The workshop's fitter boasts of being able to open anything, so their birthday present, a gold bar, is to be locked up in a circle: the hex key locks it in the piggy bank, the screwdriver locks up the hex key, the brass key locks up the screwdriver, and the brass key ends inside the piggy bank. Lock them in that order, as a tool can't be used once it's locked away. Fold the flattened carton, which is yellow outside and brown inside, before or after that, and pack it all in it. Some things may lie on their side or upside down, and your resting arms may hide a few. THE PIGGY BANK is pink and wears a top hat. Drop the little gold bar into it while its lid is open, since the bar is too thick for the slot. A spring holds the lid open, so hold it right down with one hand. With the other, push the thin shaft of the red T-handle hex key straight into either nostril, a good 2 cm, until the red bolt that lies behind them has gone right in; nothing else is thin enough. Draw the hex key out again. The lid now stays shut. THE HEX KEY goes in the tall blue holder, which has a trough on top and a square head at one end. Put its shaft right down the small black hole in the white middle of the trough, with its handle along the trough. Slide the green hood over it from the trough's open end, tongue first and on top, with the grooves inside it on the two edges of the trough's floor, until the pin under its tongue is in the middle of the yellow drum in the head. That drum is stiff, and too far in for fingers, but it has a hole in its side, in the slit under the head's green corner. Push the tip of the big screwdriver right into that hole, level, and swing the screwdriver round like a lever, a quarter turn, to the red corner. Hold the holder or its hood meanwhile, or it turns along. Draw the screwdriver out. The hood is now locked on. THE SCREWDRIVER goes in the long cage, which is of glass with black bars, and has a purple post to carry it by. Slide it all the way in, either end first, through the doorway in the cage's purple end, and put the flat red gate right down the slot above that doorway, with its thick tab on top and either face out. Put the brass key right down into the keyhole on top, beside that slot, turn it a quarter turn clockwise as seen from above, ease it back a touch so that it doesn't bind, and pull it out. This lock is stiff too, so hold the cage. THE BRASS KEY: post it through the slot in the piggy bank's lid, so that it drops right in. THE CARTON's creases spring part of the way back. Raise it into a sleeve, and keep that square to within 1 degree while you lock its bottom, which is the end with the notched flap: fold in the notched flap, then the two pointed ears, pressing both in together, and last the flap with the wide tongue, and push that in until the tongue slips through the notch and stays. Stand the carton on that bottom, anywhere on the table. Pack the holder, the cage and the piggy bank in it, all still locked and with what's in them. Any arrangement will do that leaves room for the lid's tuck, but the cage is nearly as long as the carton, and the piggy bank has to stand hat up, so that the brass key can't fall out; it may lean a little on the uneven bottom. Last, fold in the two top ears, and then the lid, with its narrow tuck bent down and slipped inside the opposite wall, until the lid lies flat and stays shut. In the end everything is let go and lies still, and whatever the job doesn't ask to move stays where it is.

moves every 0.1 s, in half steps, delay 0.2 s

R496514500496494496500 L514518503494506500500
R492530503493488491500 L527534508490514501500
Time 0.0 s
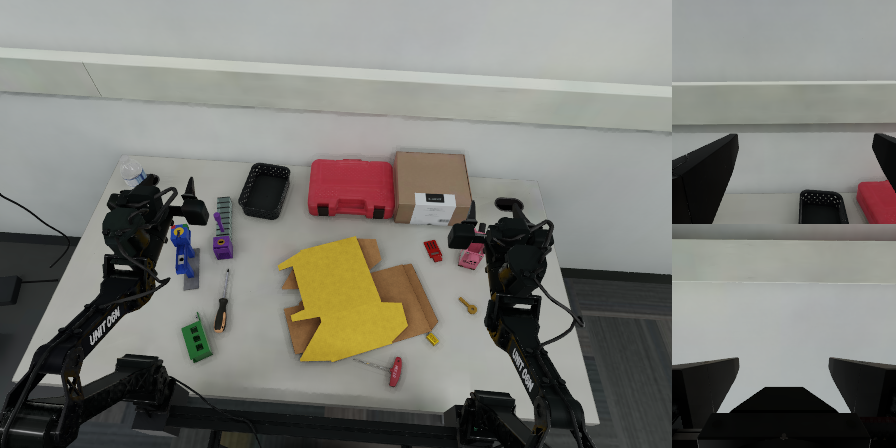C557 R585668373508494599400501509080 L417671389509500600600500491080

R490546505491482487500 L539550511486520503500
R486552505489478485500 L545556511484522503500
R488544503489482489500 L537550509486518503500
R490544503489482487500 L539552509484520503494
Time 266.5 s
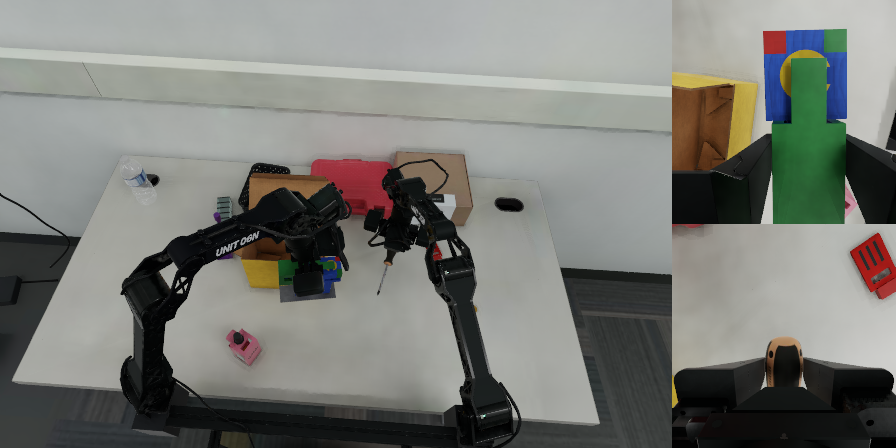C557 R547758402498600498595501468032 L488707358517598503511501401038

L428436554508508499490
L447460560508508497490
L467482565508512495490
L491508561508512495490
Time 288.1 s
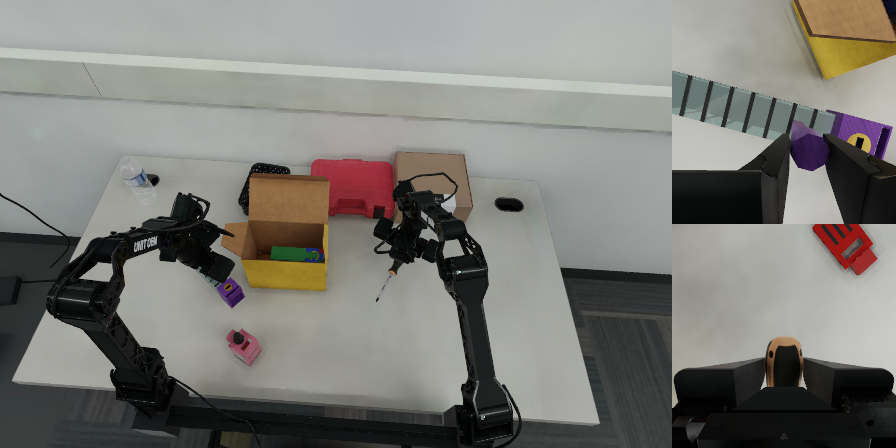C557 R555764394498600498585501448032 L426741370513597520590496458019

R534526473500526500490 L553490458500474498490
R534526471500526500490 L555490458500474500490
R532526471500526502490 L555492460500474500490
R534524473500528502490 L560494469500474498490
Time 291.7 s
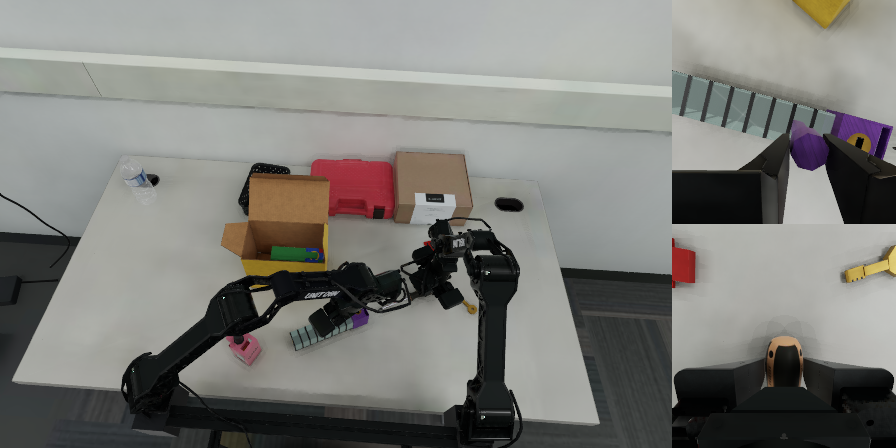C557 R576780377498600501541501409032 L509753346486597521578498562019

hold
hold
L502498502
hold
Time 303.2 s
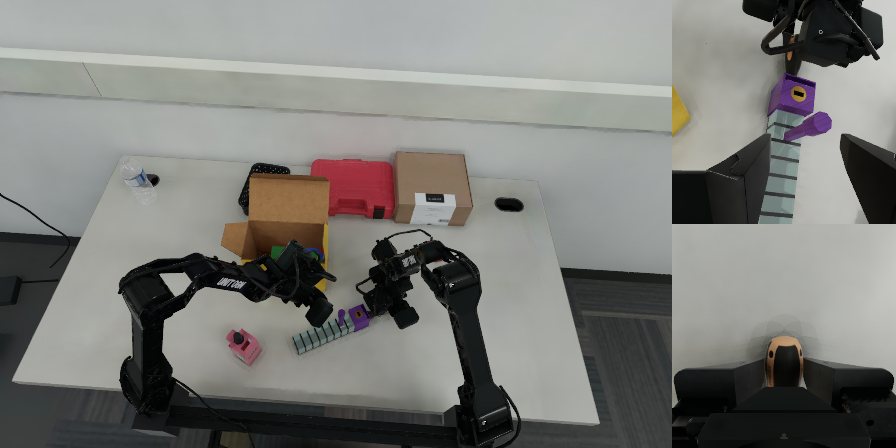C557 R543782362499600499542500409032 L500744350564577507550465421041

R475498492
R475498492
R475500492
R477500494500500502490
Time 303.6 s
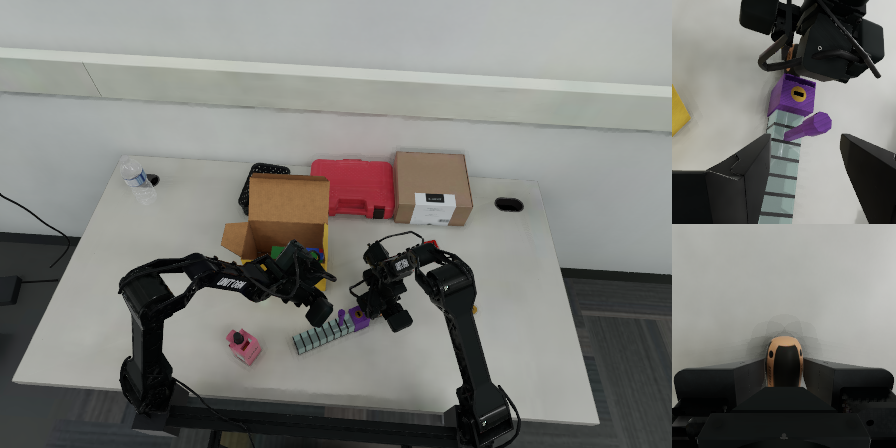C557 R539781360499600499542500409032 L500744350564577507550465421041

R481500493
R486500497
R490500497
R490500497
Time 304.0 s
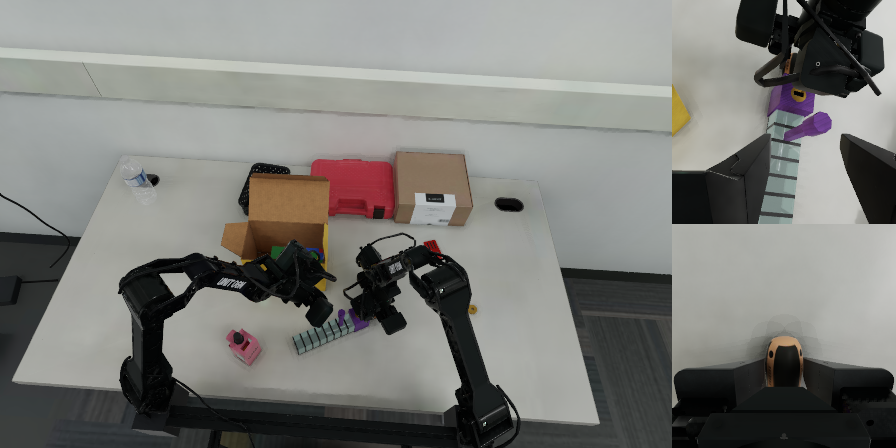C557 R536782359499600500543500409032 L500744350564577507550465421041

R488500497
R490498499
R492500499
R492500497
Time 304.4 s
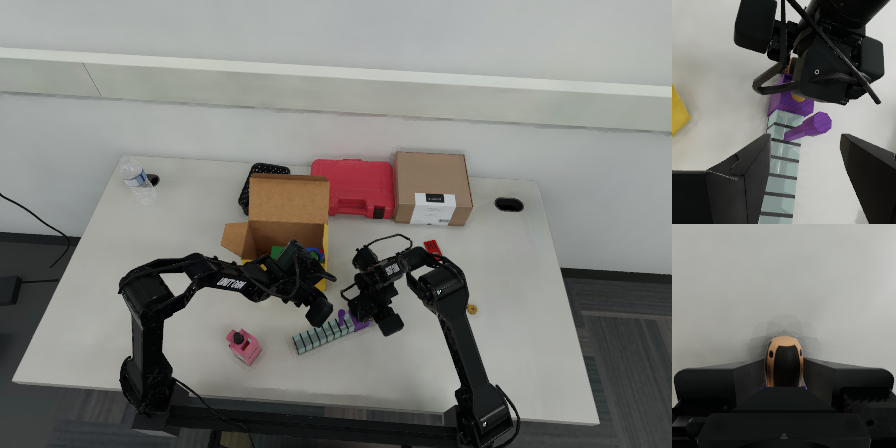C557 R534782358499600500543500410032 L500744350564577507550465421041

R492500499
R496500500
hold
hold
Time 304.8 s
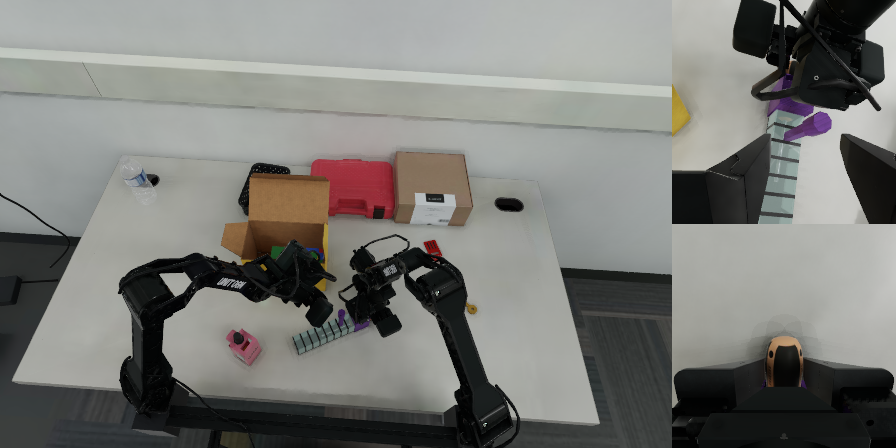C557 R533782357499600500543500410032 L500744350564577507550465421041

hold
hold
R498498502500500500515
R498498502500500500515
R502500498500500500513
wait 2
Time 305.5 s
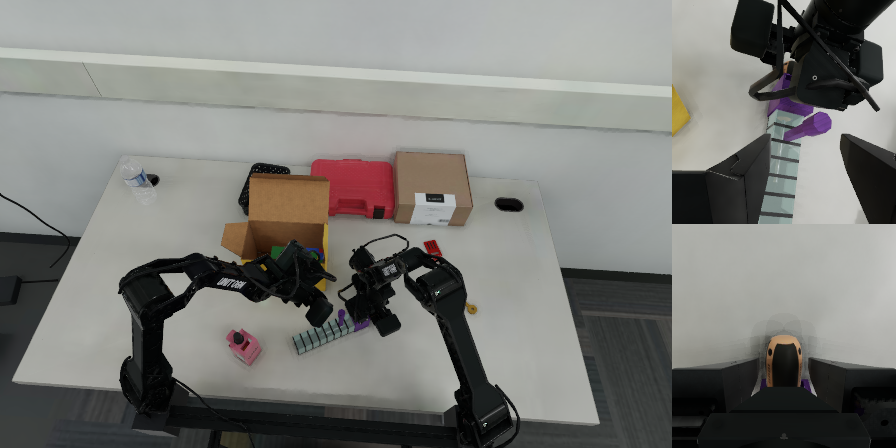C557 R532782358499600500543500410045 L500744350564577507550465421041

hold
hold
R500490500
R500480500
R500466502500500502500
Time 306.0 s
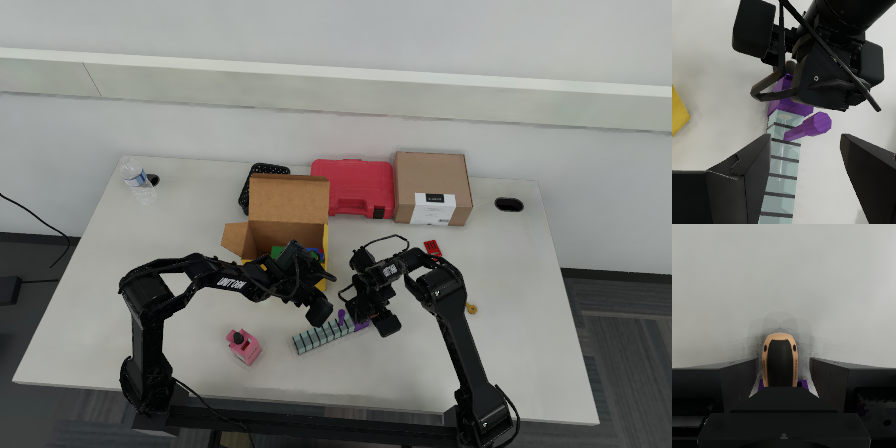C557 R532781358499600500543501410045 L500744350564577507550465421041

R502462500498500504500
R506468502495500510494
R510478503491500517494
R514490505488500527484
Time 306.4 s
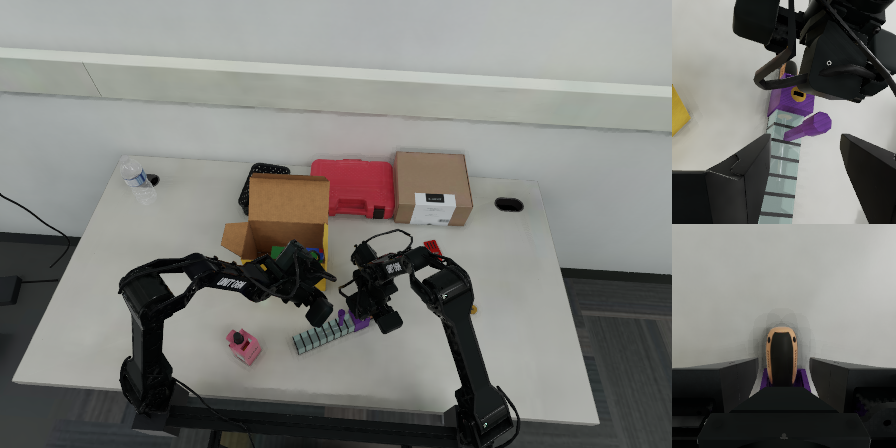C557 R533774358494600498542500409043 L500744350564577507550465421041

R517498507487500533487
R517504509485498535481
R517504507485498535488
R517504509485500535484
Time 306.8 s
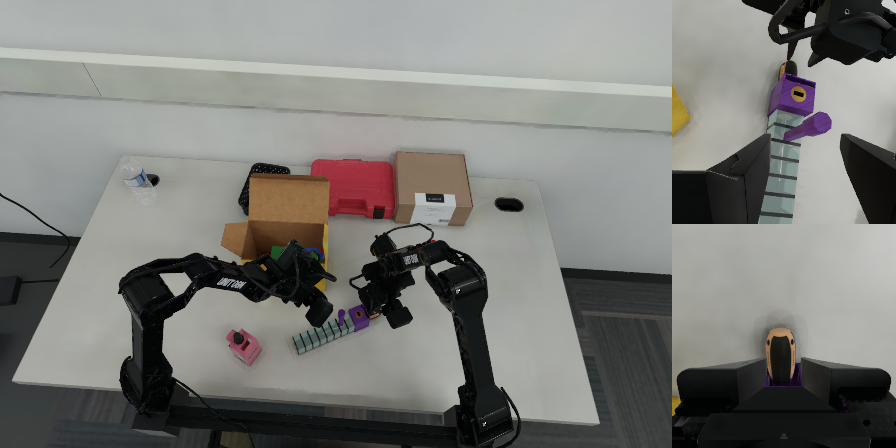C557 R536774360472595488541501409022 L500744350564577507550465421041

R518504505483500535490
R517504507485498535487
R519502509485498535493
R517506507487500533500
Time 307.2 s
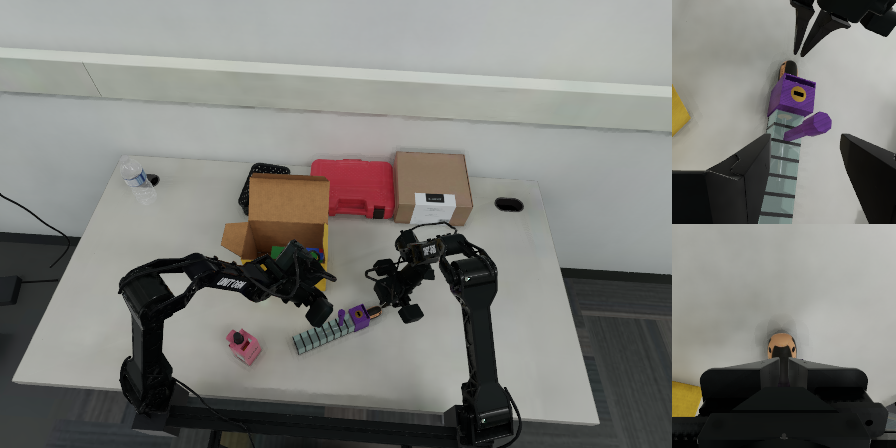C557 R539774361452585479540501409001 L500744350564577507550465421041

R515508507486500531500
R508518505490500521500
R504524504495500514500
R498530498496500506500
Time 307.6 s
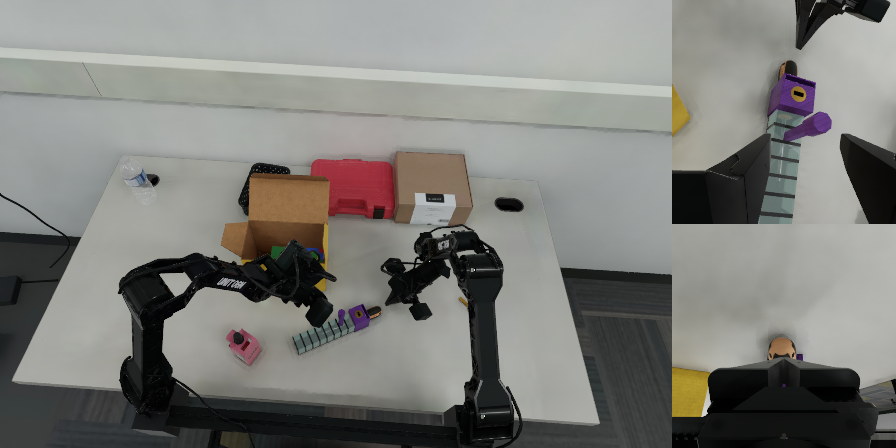C557 R542776362435571472540500408000 L500744350564577507550465421041

R492530497
R486520495
R481516491
R477508492
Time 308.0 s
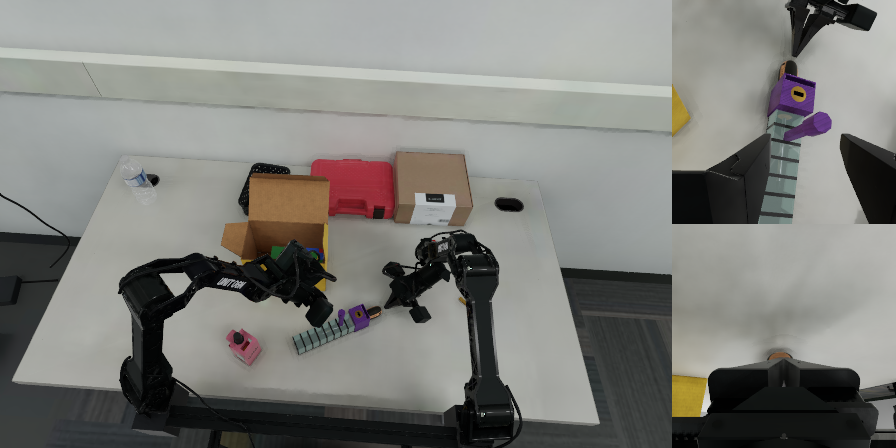C557 R540781361434569472540501408000 L500744350564577507550465421041

R477502490
R477500490
R475500488
R475500490
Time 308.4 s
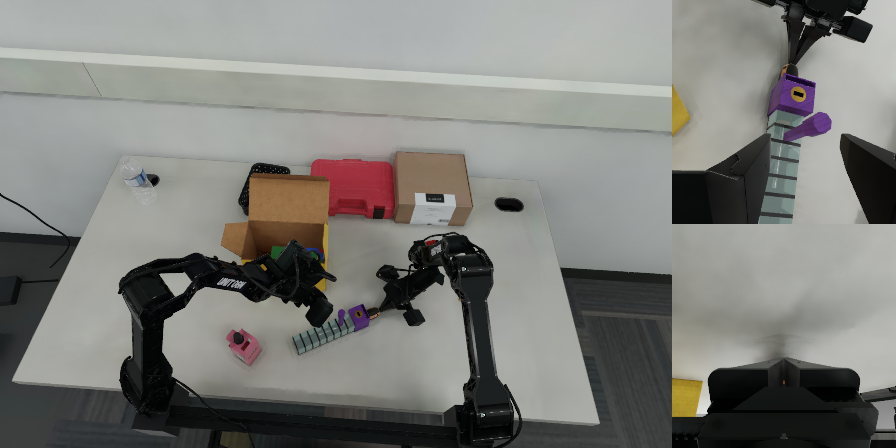C557 R536782359434569472540501408000 L500744350564577507550465421041

R475498490
R477500492
R477500490
R477500490
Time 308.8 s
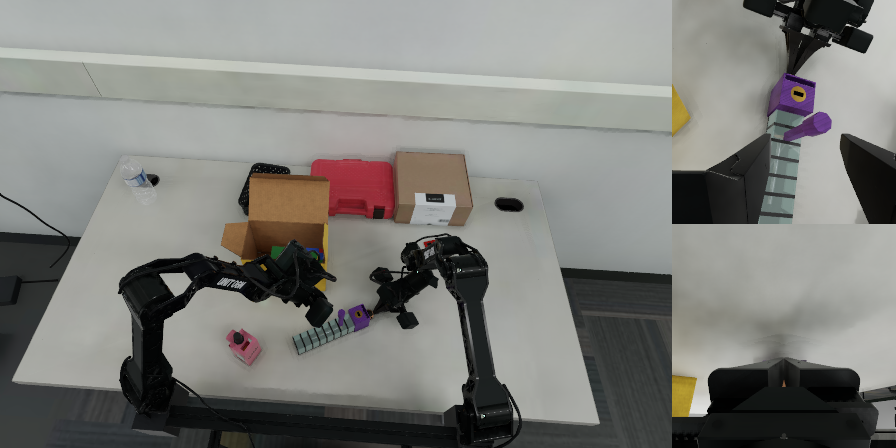C557 R531782357434569472540500408000 L500744350564577507550465421041

R479500490
R483498493
R485500493
R487500493
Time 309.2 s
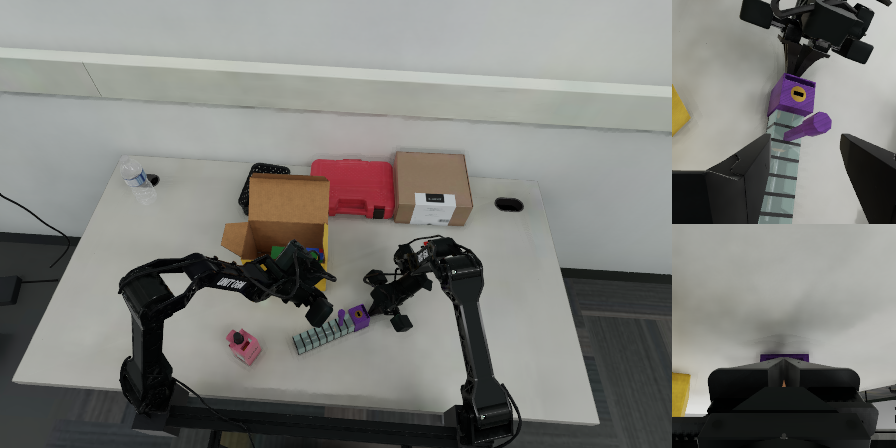C557 R527782355434570472540500408000 L500744350564577507550465421041

R488498495
R498500500
R504500504
R515500507
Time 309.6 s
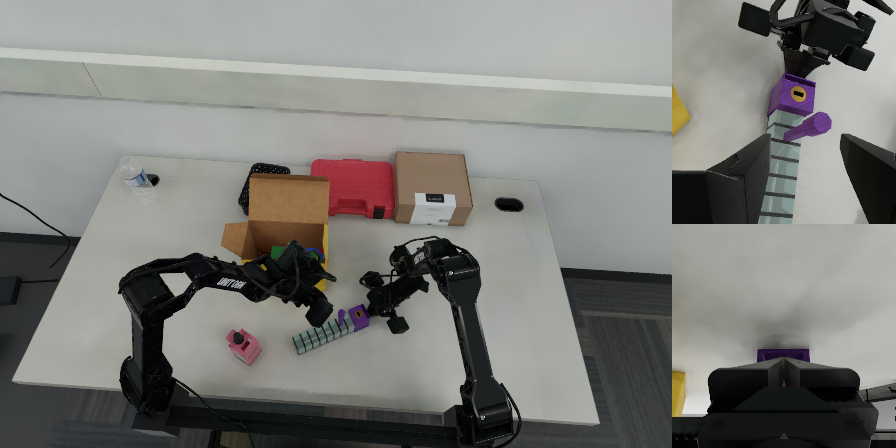C557 R525782355434570472540500408000 L500744350564577507550465421041

R519500507
R519500509
R513500507
R511500507
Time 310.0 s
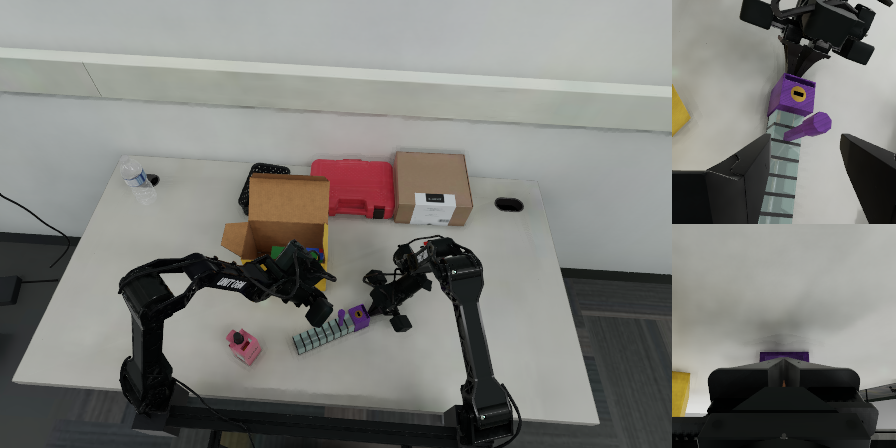C557 R529782356434569472539500408000 L500744350564577507550465421041

R510502505
R510502505
R512502505
R508500503
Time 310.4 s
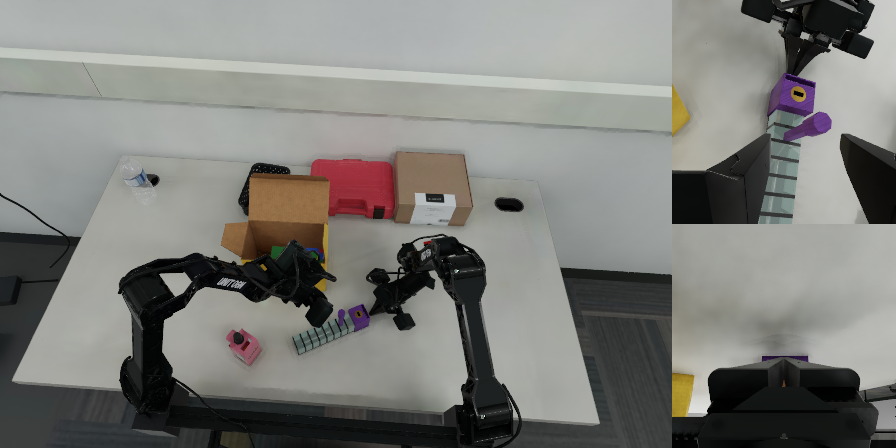C557 R531782357434569472540500408000 L500744350564577507550465421041

R504500504
hold
hold
hold
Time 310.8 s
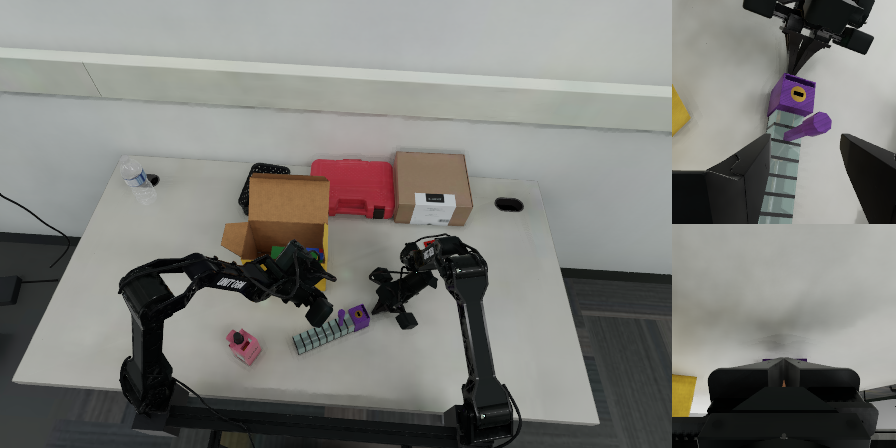C557 R532782357434569472540500408000 L500744350564577507550465421041

hold
R500484500
R500468500
R504458502500504502514
R510456505500510502505
R521468516500520500506
R530482522498530500500
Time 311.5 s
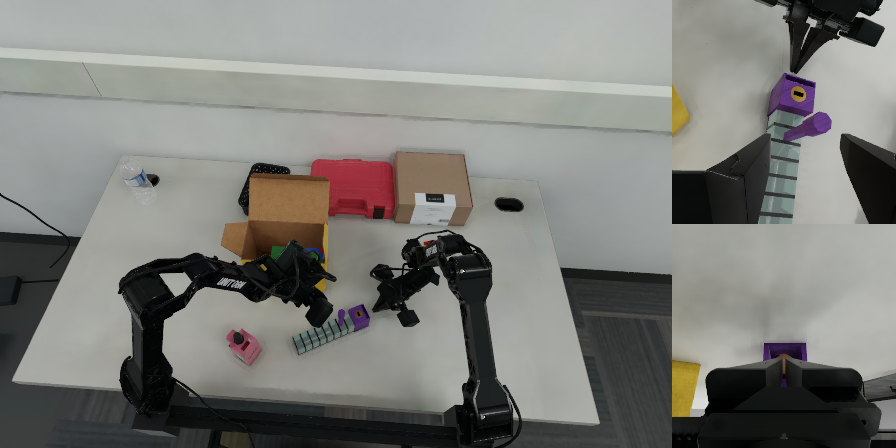C557 R533775358433569474537501407008 L500744350564577507550465421041

R538494529498536500508
R541500531498538500506
R543502533500538500509
R543502535500540500507
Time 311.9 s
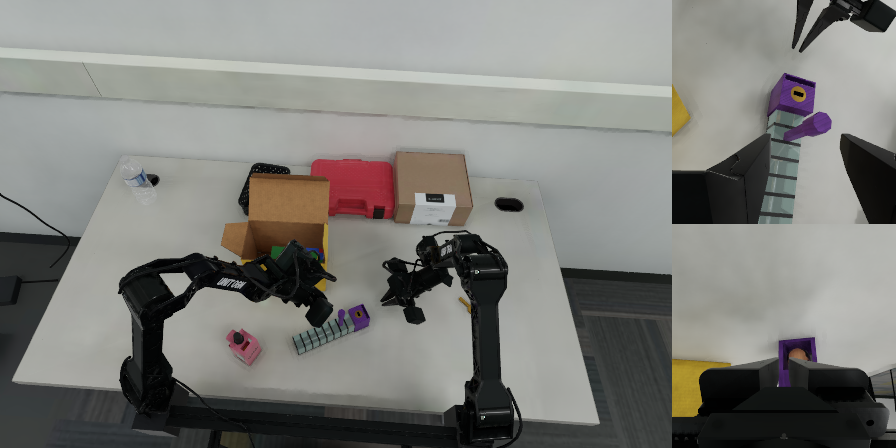C557 R540773363429569489515499401011 L500744350564577507550465421041

R543502535500540500510
R543502533500540500507
R543500533500538500509
R543500535500538500506
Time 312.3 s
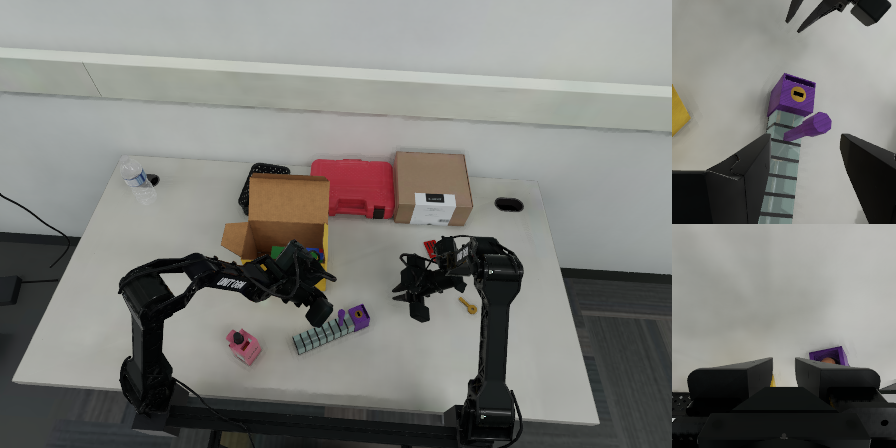C557 R550774371430570511484500401024 L500744350564577507550465421041

R545502535498540500510
R545502533498540500507
R543502531498540500510
R543502533500538500506
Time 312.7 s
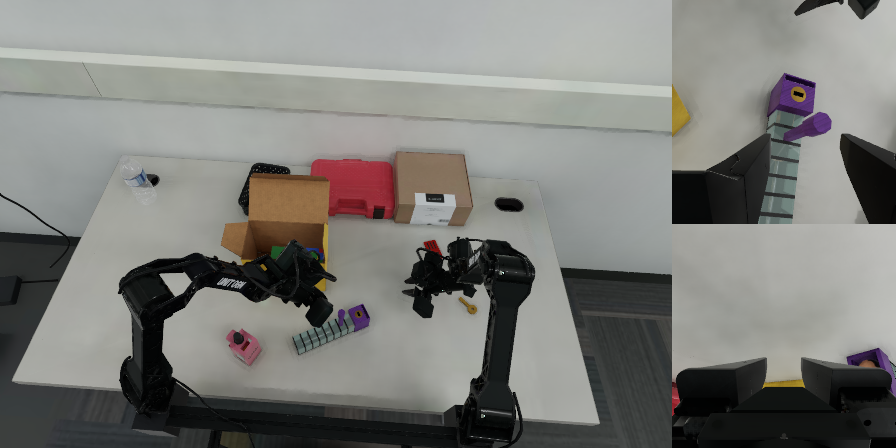C557 R558775377435571526461498408034 L500744350564576507550465421041

R543502533500538500509
R545504531500540500507
R545504531498540500509
R545502533498540500506
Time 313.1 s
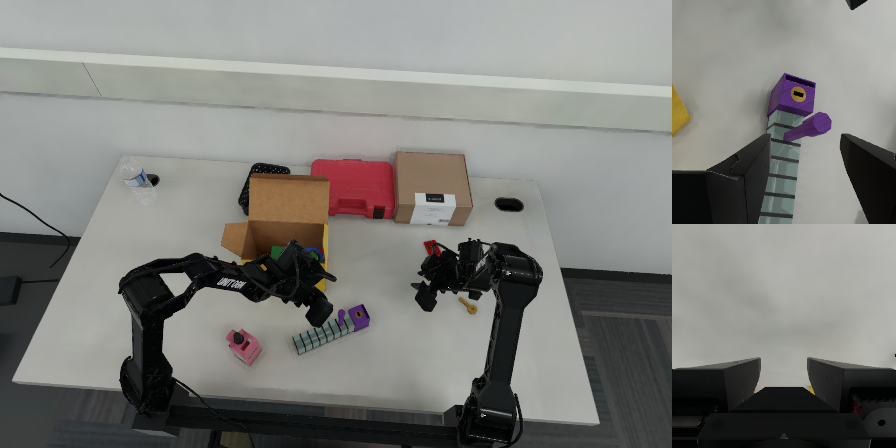C557 R567775384445572543438499422044 L500744350564576507550465421041

R543500533500538500500
R543502533500540500500
R545504531498540500500
R540502529498536500500
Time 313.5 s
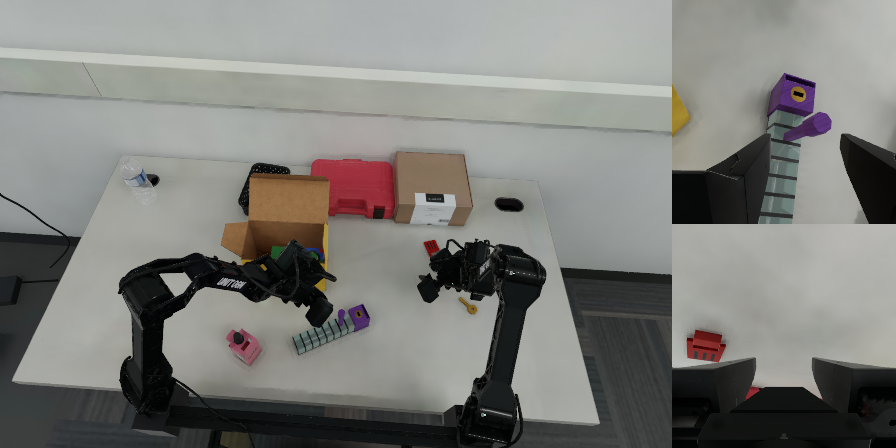C557 R576776390459572556419499441050 L500744350564576507550465421041

R526500520500524502500
R521502514500520502500
R519502515500518500500
R521500516500518500500
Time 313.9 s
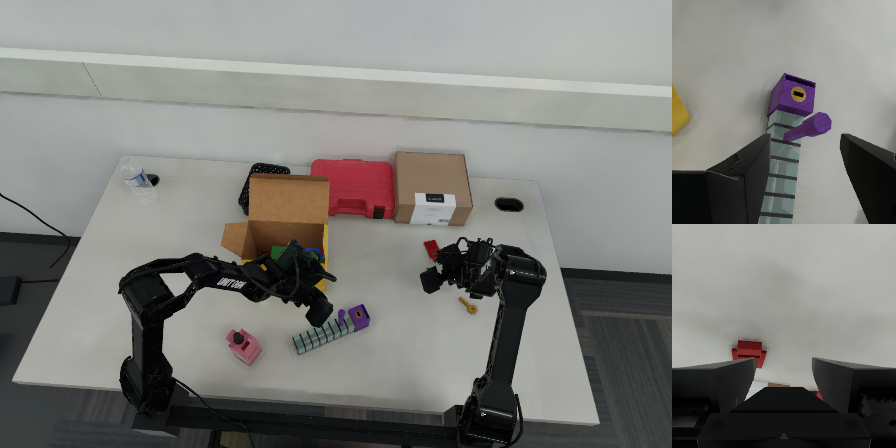C557 R582777394470573562409499458050 L500744350564576507550465421041

R515500513500514500500
R509500507500510500500
R509500507500508500500
R511502507500508500500
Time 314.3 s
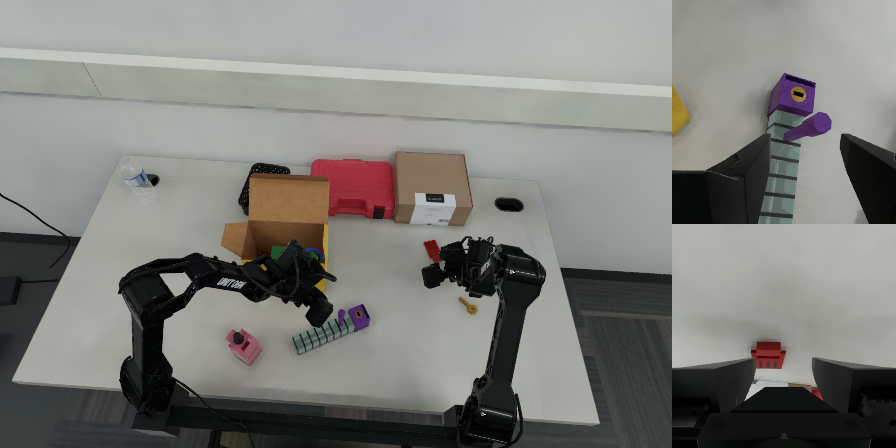C557 R586777397478573564405500468050 L500744350564577507550465421041

R509502507500508500500
R509500507500508500500
R506498506500508500500
R504500504
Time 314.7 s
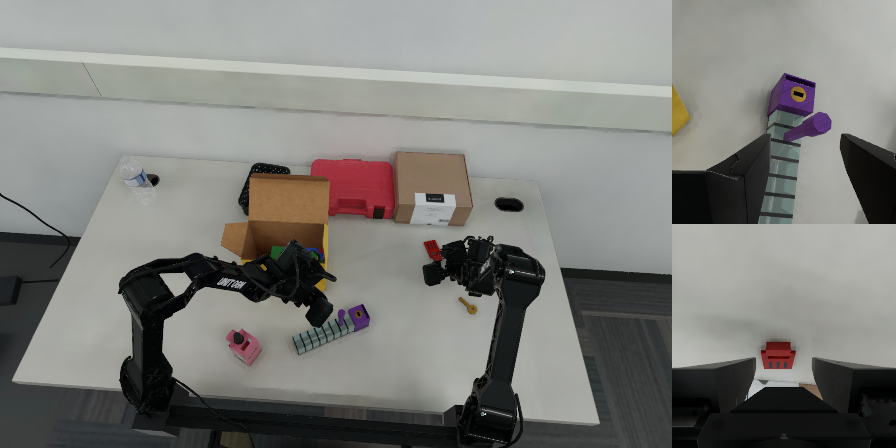C557 R588777398482574565404500473050 L500744350564577507550465421041

R504500504
hold
hold
hold
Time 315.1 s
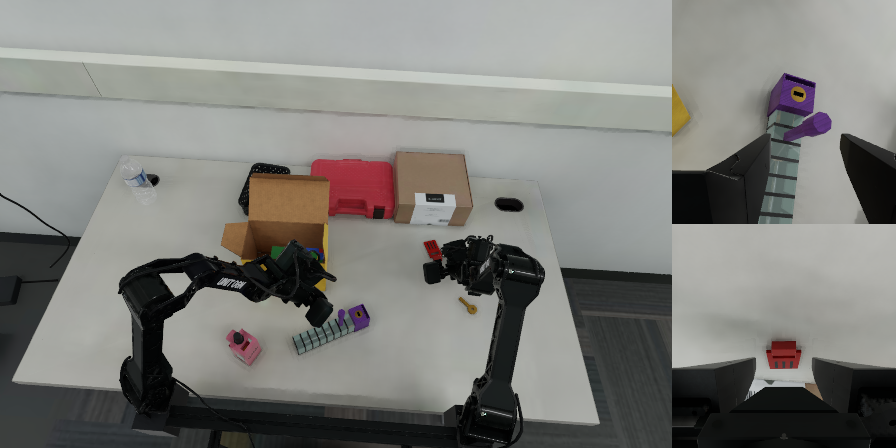C557 R588777399483574566403500475050 L500744350564577507550465421041

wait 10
R498508506
R495512514
R495518518
R493518519
R495516516
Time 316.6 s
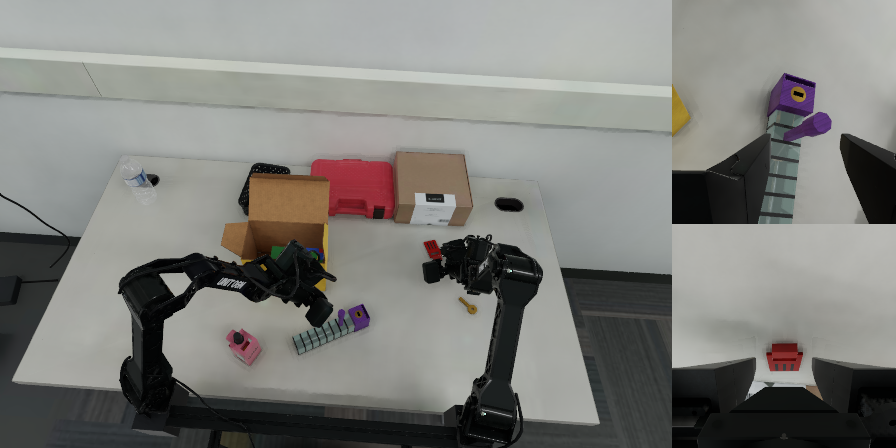C557 R588780401483573566403500475050 L500744350564577507550465421041

R495512512
R499508510
R499508508500502502500
R499510508
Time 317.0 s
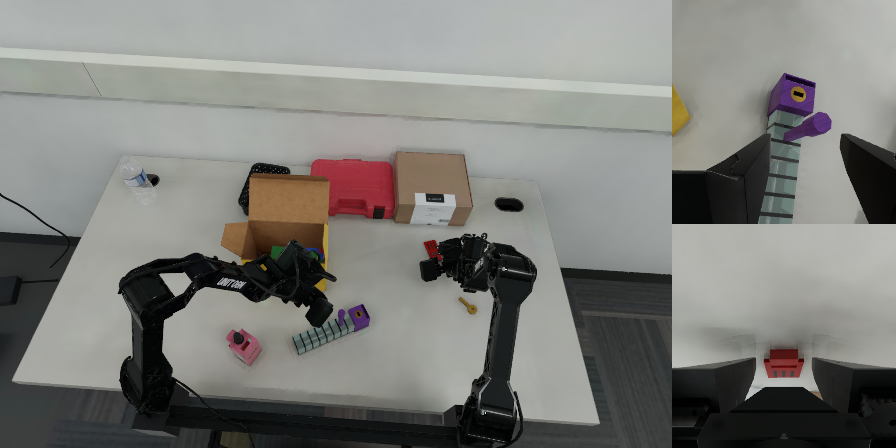C557 R587782403483574566403500475050 L500744350564577507550465421041

R497508508
R496504506
R500504504
R500506504
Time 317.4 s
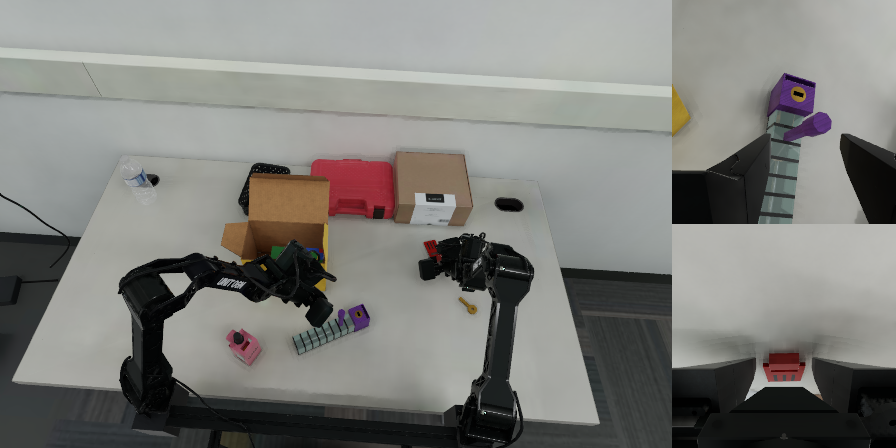C557 R587784405483573566403499476050 L500744350564577507550465421041

R500504504500500500460
R500500502500500500460
R500502498500500500463
R500500500500500500476
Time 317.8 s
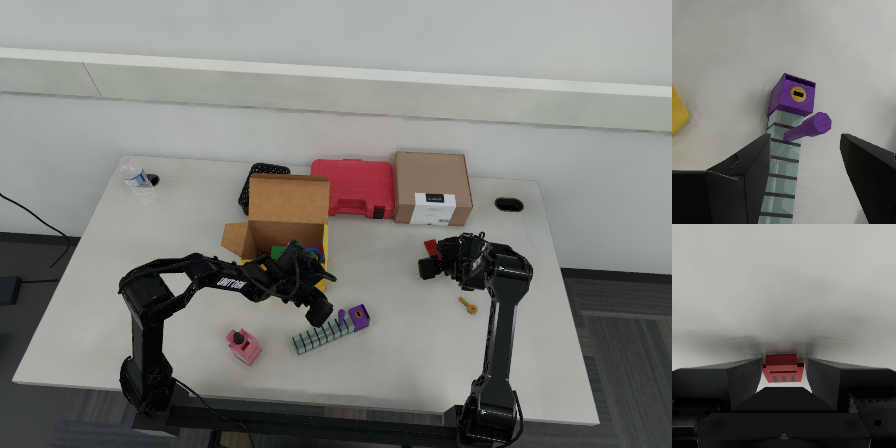C557 R587784405483573566403499476026 L500744350564577507550465421041

R500502498500500500476
R500502498500500500476
hold
hold
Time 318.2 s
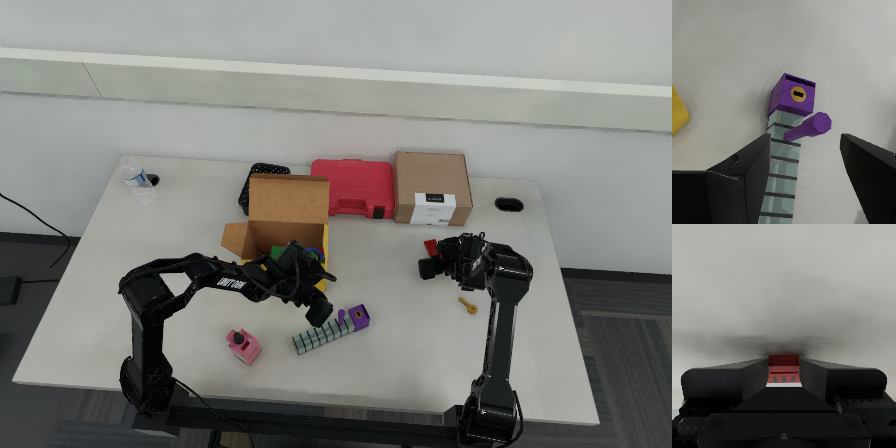C557 R587784405483573566403500476026 L500744350564577507550465421041

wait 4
R496488498498500502490
R494472496496502504490
R479458494491504511490
R469450490487506517490
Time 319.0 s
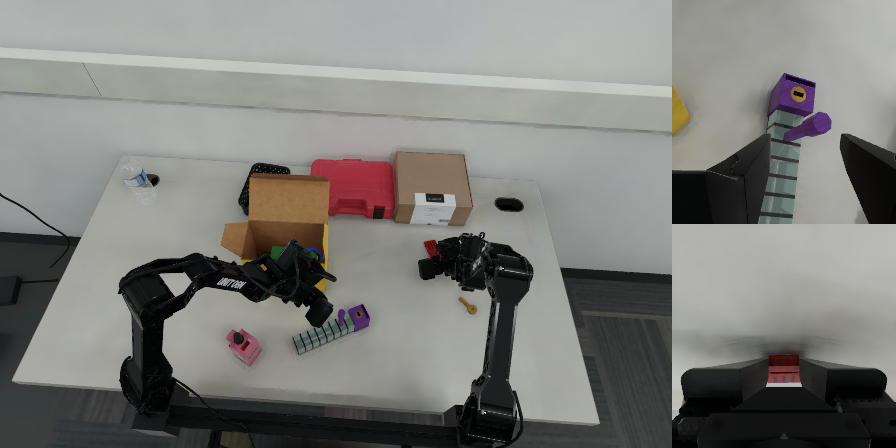C557 R586783404482574565403498476026 L500744350564577507550465421041

R456454481482508524490
R450456478480510528490
R448454474476510528490
R447454470474510528490
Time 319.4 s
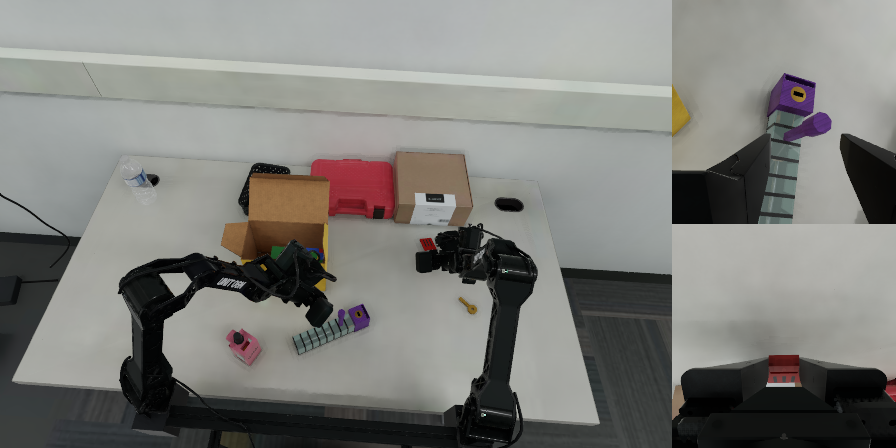C557 R577773400474579556404479485026 L500744350564576507550465421041

R447454464474512526490
R449452464474514526490
R451450462472514524490
R453450458472514522490
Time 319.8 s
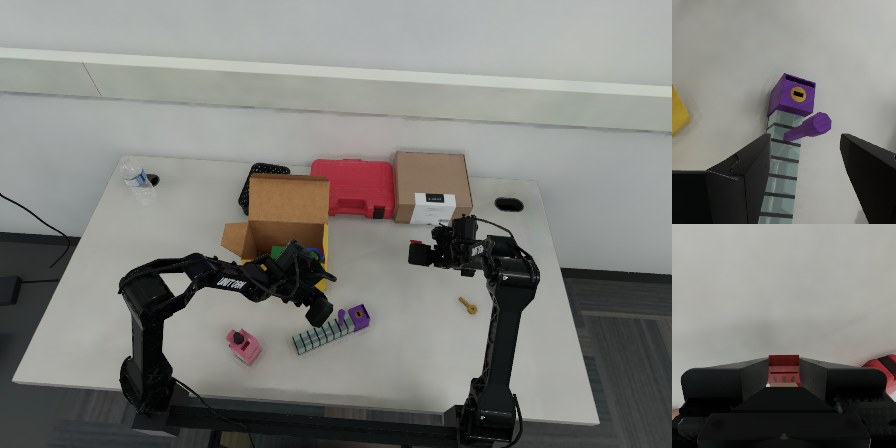C557 R567764393464583543408460499026 L500744350564576507550465421041

R452448454472514520490
R454450453472514520490
R456448449470514520490
R458446447470514520490
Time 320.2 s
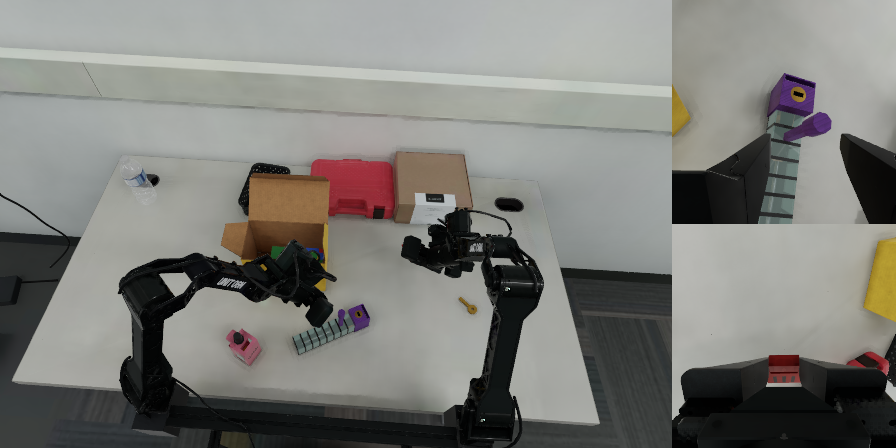C557 R557754384456585530415450518026 L500744350564576507550465421041

R460446445467516517490
R459448441467516515490
R463448441467516515490
R465446441467516515490
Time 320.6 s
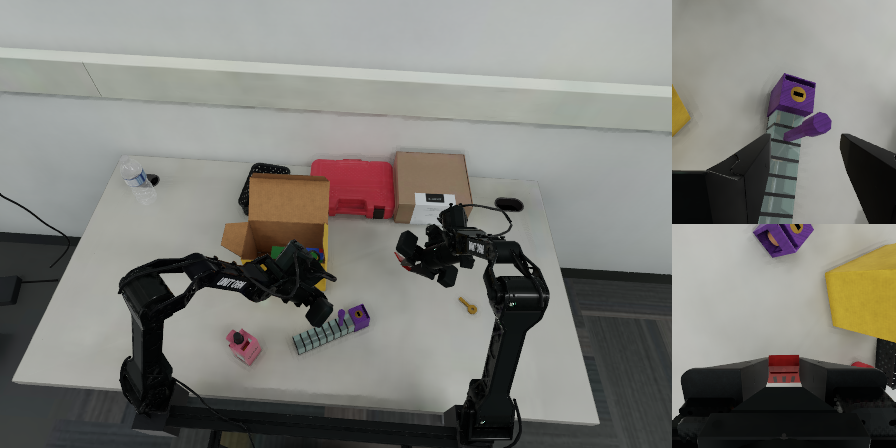C557 R550745374450585518423447536026 L500744350564576507550465421041

R467446438467516513490
R469446436467516511490
R471446432465516509490
R473446432465516509490
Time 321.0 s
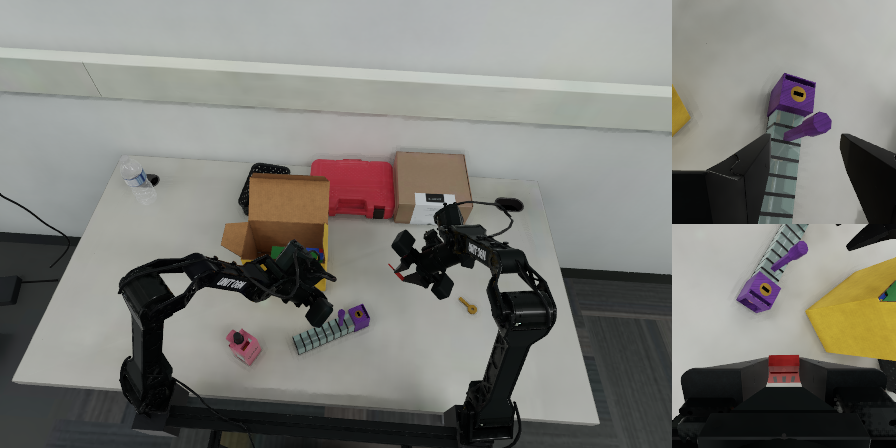C557 R543733360444583502434453559026 L500744350564577507550465421041

R472458444464516507490
R472472454464516507490
R468502478466516505490
R464528501466516503490
